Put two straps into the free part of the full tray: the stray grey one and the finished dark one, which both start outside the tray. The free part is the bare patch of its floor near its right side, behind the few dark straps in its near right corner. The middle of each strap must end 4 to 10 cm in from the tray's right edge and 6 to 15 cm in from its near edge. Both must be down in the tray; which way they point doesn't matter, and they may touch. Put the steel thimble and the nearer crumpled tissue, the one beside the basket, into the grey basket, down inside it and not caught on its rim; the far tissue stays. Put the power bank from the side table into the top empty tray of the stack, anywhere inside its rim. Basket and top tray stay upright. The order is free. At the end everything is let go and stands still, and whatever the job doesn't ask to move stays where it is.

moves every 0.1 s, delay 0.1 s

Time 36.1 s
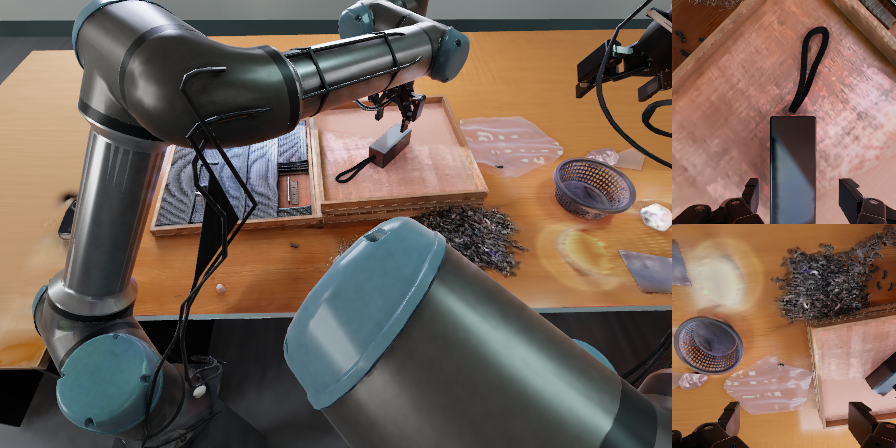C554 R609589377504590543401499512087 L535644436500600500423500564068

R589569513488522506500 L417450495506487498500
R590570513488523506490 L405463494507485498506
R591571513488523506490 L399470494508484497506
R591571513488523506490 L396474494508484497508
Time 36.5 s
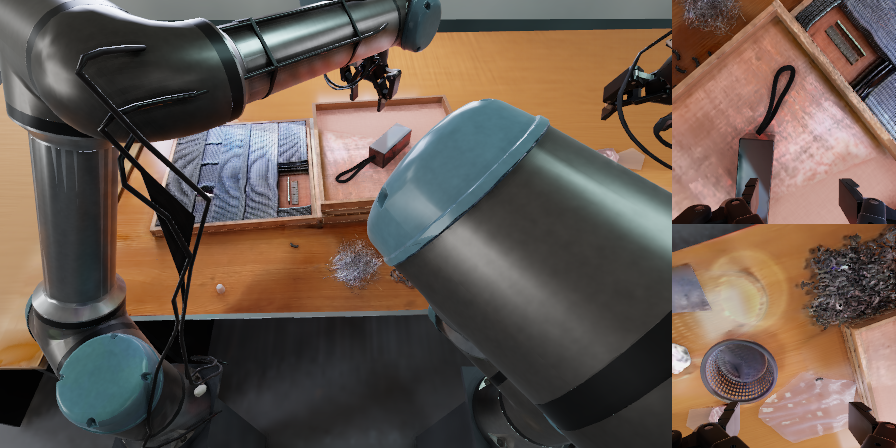C554 R630605381507594533405496530087 L517630435502600505417499556068

R591570513488523506490 L395476494508484497507
R592570514488523506500 L394477493508484497500
R592570514488523506500 L394478493508484497500
R592570514489523506500 L393478493508484497500
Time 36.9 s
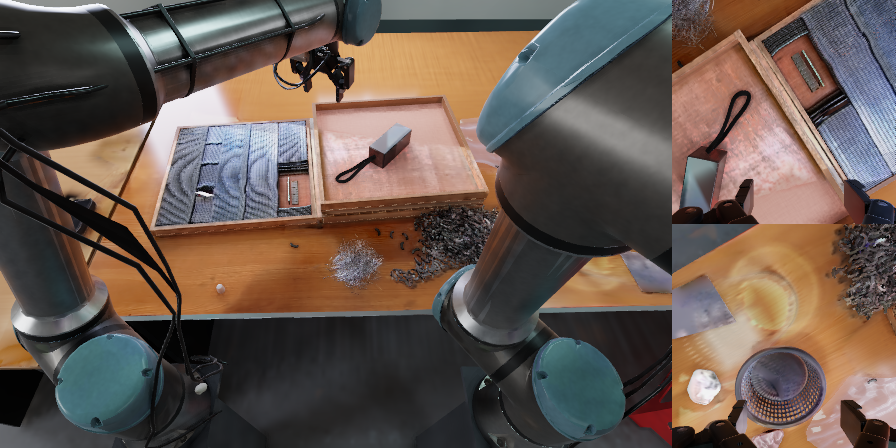C554 R652622384507597522412495548077 L492623434503599512410497544075

R591570514489523506500 L393478493508483497500
R591571514489523506500 L393478493508483497506
R591571514489523506500 L393477493508483497506
R588574513488523507500 L394477493508484497512
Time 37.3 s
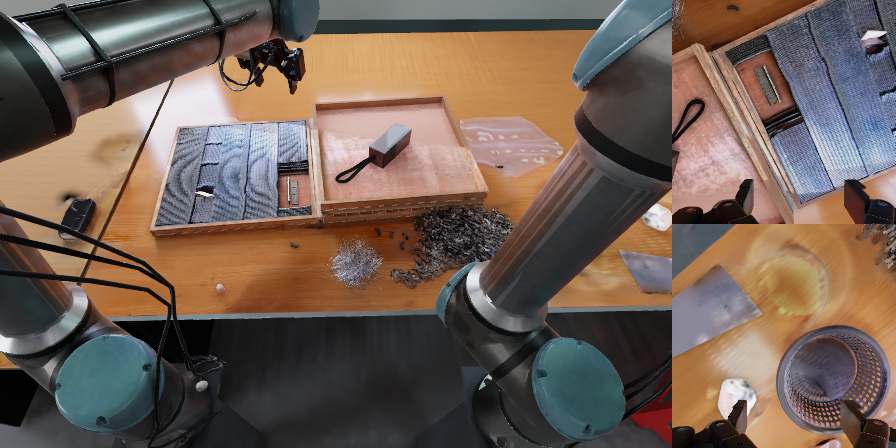C554 R674638388505599512423496564077 L466617432504598519405497531075

R586577513488523507500 L394477493508484498512
R577579511491517505500 L394477493508484498507
R568580510494512503500 L394477493508484498506
R553569508496506502500 L399479493507485497500
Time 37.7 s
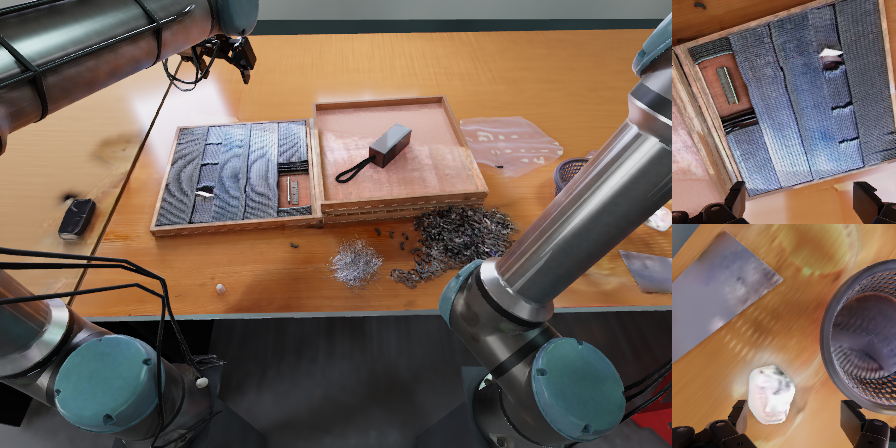C554 R694656391501600502436499577077 L441611431503596526402498518087

R540557506498503501500 L405480494507485497500
R526539504 L422484494506488498500
R516524502 L438488495505490498500
R509513501 L459492497503494499500
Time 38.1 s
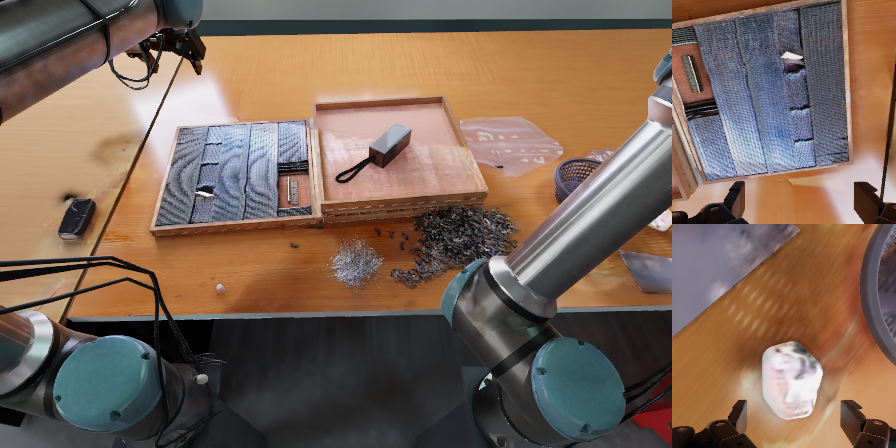C554 R705670393500600500439500580077 L418606430501595532400499506087

R504507500 L475496498502496499500
R502503500 L487499499
R501502500 L494500499
L497501499
